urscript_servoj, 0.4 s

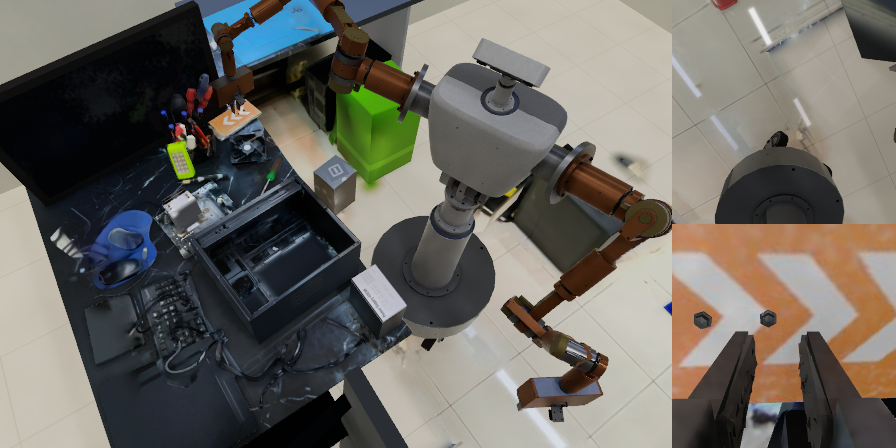R joints 21 -45 -38 -91 87 65 -110, 168 -882 38, 5 -6 -100, 99 -15 6, 15. L joints 42 102 -106 -116 19 146 -33, 481 463 89, 13 1 -99, 65 -76 7, 84. Base. Camera 937 179 1285, -41 -31 -86, -61 80 0
servoj([0.3600, -0.7877, -0.6560, -1.5855, 1.5243, 1.1274, -1.9117]) # right
rq_move(211) # right
servoj([0.7244, 1.7881, -1.8523, -2.0307, 0.3369, 2.5466, -0.5704]) # left
rq_move(0) # left
set_base([0.000, 0.000, 0.0000])

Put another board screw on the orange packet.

servoj([0.2482, -0.8241, -0.5613, -1.8372, 1.4940, 1.1485, -1.7194]) # right
rq_move(214) # right
rq_move(1) # left
set_base([0.000, 0.000, 0.0001])
